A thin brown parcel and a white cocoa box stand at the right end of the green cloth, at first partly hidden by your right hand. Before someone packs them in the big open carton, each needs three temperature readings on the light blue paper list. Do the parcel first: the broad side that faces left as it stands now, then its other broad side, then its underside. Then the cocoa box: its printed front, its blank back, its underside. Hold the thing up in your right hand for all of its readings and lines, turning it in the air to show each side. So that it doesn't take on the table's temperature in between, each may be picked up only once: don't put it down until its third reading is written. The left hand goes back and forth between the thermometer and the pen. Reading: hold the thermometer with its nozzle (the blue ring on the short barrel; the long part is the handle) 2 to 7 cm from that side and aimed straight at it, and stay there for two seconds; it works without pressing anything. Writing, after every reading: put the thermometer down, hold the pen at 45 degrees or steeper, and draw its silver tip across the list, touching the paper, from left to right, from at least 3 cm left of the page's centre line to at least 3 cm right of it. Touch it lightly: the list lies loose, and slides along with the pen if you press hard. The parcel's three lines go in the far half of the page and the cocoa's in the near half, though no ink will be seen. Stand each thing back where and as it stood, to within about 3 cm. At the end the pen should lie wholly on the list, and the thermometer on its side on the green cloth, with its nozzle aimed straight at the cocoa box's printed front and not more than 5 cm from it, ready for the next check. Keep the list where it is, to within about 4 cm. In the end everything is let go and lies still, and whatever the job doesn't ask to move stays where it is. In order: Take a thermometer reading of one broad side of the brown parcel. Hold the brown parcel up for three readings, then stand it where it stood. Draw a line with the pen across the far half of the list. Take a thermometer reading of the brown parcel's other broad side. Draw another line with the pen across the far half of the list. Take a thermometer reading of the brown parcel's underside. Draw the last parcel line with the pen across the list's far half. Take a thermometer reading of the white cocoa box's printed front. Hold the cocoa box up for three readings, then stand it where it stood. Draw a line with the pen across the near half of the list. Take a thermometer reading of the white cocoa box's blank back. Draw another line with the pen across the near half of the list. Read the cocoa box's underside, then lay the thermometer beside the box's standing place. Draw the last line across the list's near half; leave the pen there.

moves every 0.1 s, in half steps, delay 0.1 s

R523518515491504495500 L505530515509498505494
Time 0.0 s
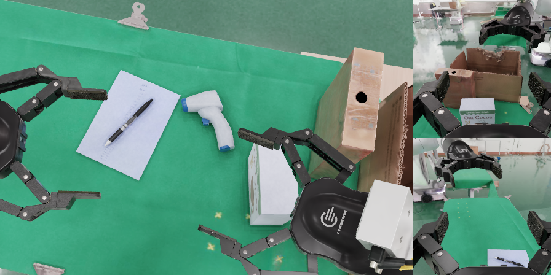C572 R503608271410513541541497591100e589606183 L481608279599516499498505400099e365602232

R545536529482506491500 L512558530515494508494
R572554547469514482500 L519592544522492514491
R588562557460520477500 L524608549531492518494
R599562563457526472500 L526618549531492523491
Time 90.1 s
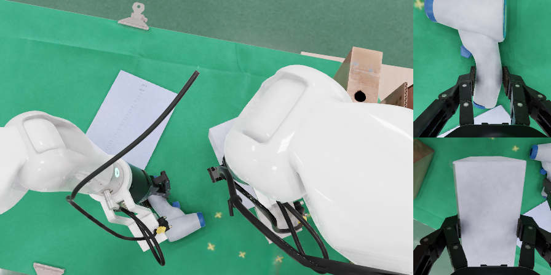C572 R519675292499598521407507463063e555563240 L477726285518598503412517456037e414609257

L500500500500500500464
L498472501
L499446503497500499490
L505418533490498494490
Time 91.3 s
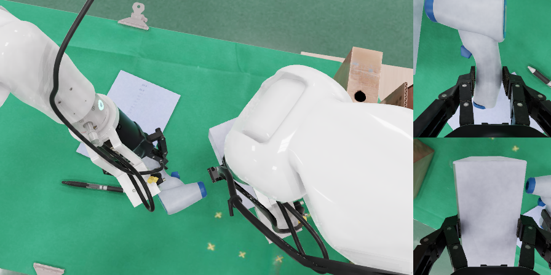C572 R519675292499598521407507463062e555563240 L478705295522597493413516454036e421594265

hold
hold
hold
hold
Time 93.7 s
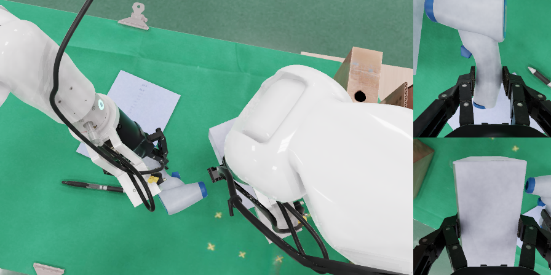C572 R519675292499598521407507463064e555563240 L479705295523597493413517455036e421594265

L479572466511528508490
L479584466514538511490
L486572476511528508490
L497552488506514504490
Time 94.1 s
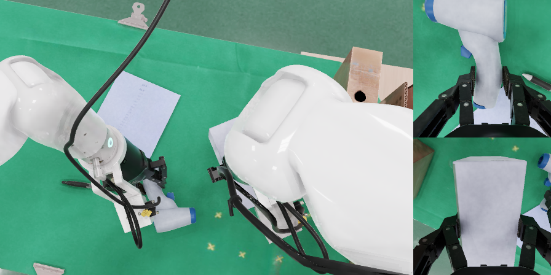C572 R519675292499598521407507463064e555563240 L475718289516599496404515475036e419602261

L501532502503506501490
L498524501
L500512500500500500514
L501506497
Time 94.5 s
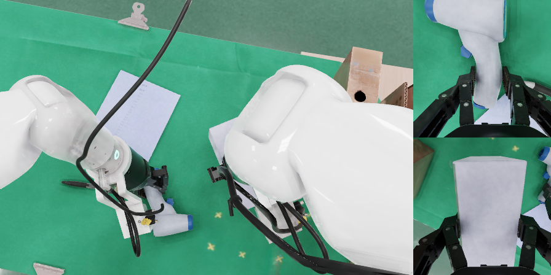C572 R519675292499598521407507463064e555563240 L475725289515599497403514480037e421605260

hold
L500502500500498500493
L497502499501500502490
L497502499501500502493
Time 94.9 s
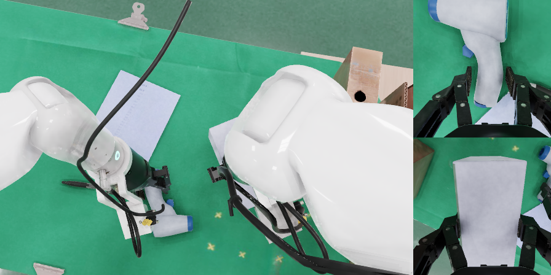C572 R519675292499598521407507463064e555563240 L475725289515599498403515479044e421605260

hold
hold
hold
hold
L499500498500500500517
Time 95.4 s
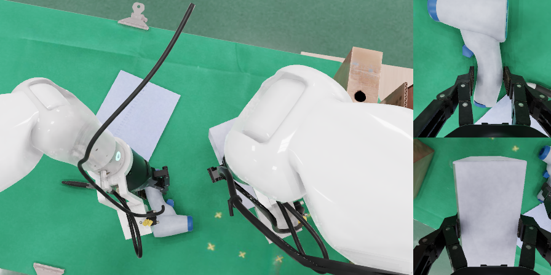C572 R519675292499598521407507463064e555563240 L475725289515599498403514479039e421605260

L499498498500500500517
L492468502499496498511e476474514
L484440503499494498500e459460520
L444432514491454491500
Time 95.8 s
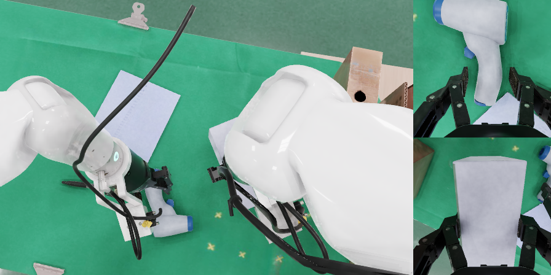C572 R519675292499598521407507463064e555563240 L475721288516599497404515478055e416603260

L406440512481416483500
L371468518473404482489
L374490515468404480489
L394516511464406480481
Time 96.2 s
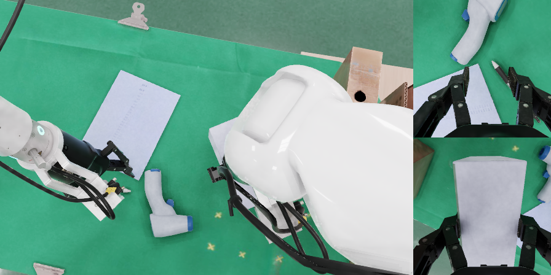C572 R519675292499598521407507463064e555563240 L458711290530595495433517427050e394599257

L412532512462410481487
L461540506473440486486
L495540503486466494492
L516520501494486496495
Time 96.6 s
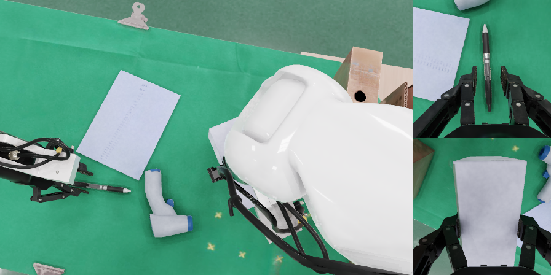C572 R519675292499598521407507463064e555563240 L443718291542590494481503402031e385603251

L507506501
hold
hold
hold
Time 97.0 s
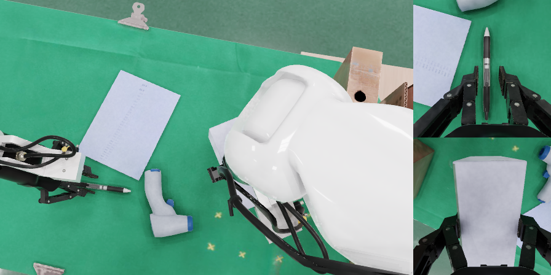C572 R519675292499598521407507463064e555563240 L444719291543590494485501401028e387604251

hold
L507512501
L513526500
L516536497
L516538497
L513526498
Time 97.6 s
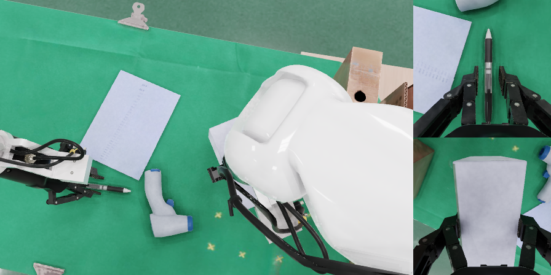C572 R519675292499598521407507463064e555563240 L447725291543590494484501401028e390606251

L510514497
L503504501500498500472
L500502500500500500472
L498480501506508499483
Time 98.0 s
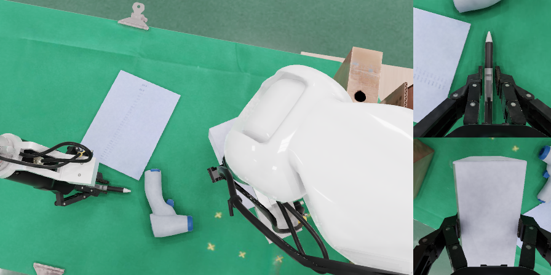C572 R519675292499598521407507463064e555563240 L449727291544590494485501401014e392608251

L497462504511514499491
L493456526534540501491
L489458545553564503491
L491462560557572508491
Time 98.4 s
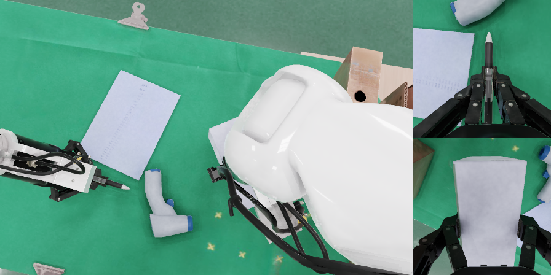C572 R519675292499598521407507463064e555563240 L449719295544590500463518409010e386605249

L490468567556570510491
L497470572557570512491
L494472574557568517491
L496476575556570519491
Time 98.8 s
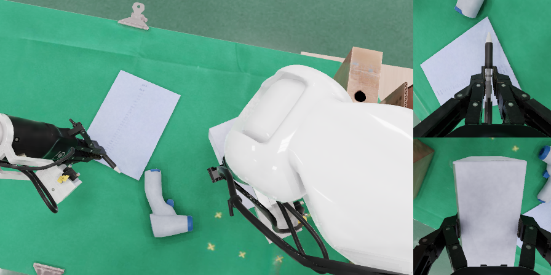C572 R519675292499598521407507463064e555563240 L449713309541590516422543455010e381603248

L496480575555570522491
L497486571552568526491
L499490567553568527491
L500500560551564531491
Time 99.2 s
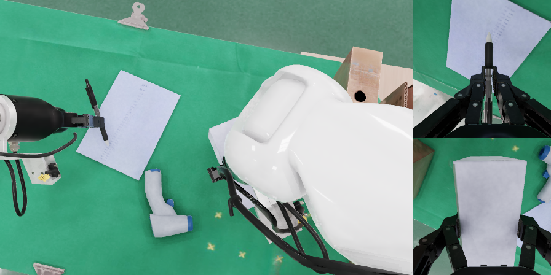C572 R519675292499598521407507463064e555563240 L449709324538587531408533520010e381602248

L499510549546560531491
L503520525531542523491
L498524510517520512491
L499518498507510505491
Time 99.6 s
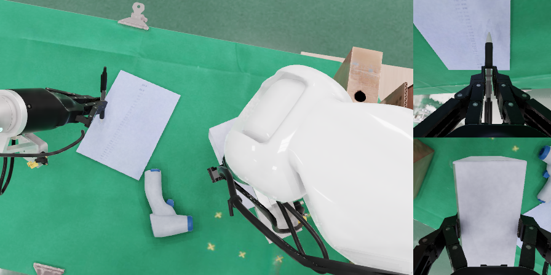C572 R519675292499598521407507463064e555563240 L449710333536583542418506558010e382604248

L500506500
hold
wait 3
R502508490498500510490 L497508493
R502514481497498521490 L497514484
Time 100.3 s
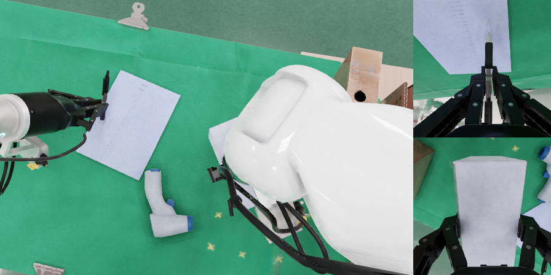C572 R519675292498598521408506462064e558564239 L449712332536583543420504560010e382605247

R507520468496502533490 L495518485
R507520463496506542490 L495514494
R509514458496510546490 L500512500
R507508454496514546490 L506514495
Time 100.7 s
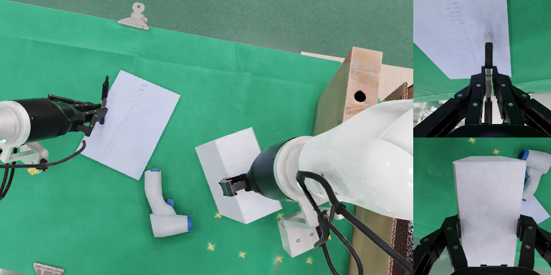C572 R519678286474595519409483461062e574571227 L448714331536583543420503560010e382606246

R502498450499516547490 L510510493
R500490445500518547490 L510506493
R502488439500520547490 L520506486
R498486436499518547490 L530506479
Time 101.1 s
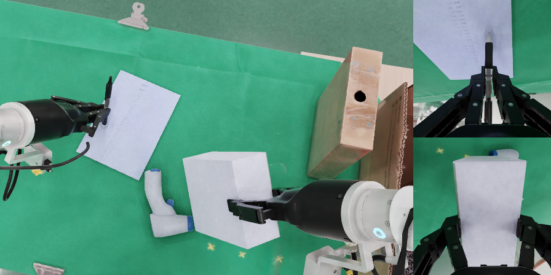C572 R519677276447581523417454468062e590582206 L450715331535583544419503559010e383607246

R500492436497518548490 L535506476
R502496435495516549490 L536506478
R503510432491512549490 L540506476
R500516436488508548490 L540506476
